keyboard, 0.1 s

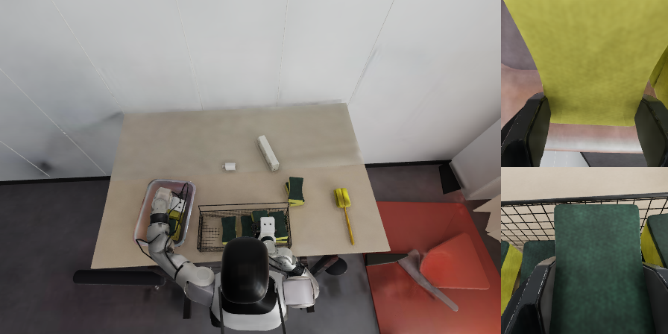R 23 1032 346, -17 56 81, 98 15 10, 51. L -390 1041 413, -33 94 9, -15 4 -99, 52. Camera 1110, -2 86 50, 100 2 0

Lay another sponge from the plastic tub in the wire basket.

R> a2 z18 L> x16
